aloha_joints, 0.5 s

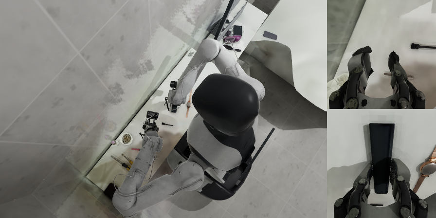R joints 16 -74 -40 -109 156 21 -60, 302 -89 14, 9 -15 -98, -85 -53 0, 34. L joints -10 -27 38 -132 31 19 -30, 329 142 83, 43 -39 -81, -85 -49 -21, 31. Camera 144 247 1383, 13 -17 -98, -78 -62 0
[-0.166, -0.464, 0.665, -2.311, 0.543, 0.326, -0.524, 0.26, 0.275, -1.295, -0.702, -1.909, 2.715, 0.374, -1.040, 0.29]

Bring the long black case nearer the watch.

[-0.166, -0.464, 0.665, -2.311, 0.543, 0.326, -0.524, 0.27, 0.253, -1.283, -0.686, -1.901, 2.702, 0.384, -1.055, 0.16]
